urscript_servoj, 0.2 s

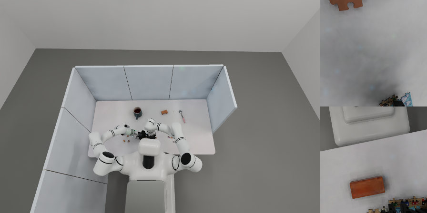R joints 77 120 -139 -49 -114 -74 72, 302 5 27, 0 1 -100, 12 99 1, 15. L joints -37 -93 145 69 85 35 102, 323 55 13, 10 -58 -81, 84 -38 38, 0. Camera -163 -49 1430, 50 -2 -87, 0 -100 2
servoj([1.3418, 2.0884, -2.4271, -0.8601, -1.9899, -1.2948, 1.2490]) # right
rq_move(194) # right
servoj([-0.6416, -1.6150, 2.5359, 1.1979, 1.4782, 0.6172, 1.7864]) # left
rq_move(255) # left

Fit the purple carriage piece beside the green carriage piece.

servoj([1.2766, 1.9956, -2.4123, -1.0207, -2.0105, -1.3549, 1.5324]) # right
rq_move(172) # right
